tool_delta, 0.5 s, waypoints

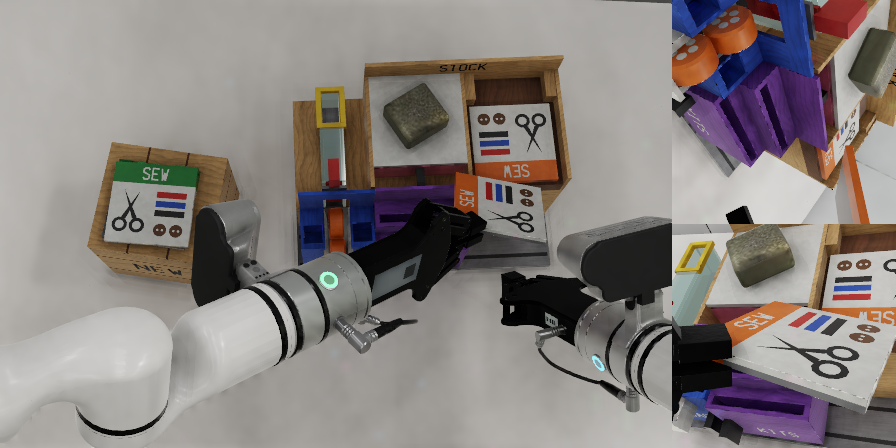R 169 824 181, -35 81 47, 93 24 28, 0. L 112 710 203, 75 47 46, 14 -80 59, 6. Camera 905, 0 96 28, 100 0 0

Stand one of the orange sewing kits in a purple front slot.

L500505452528484515494
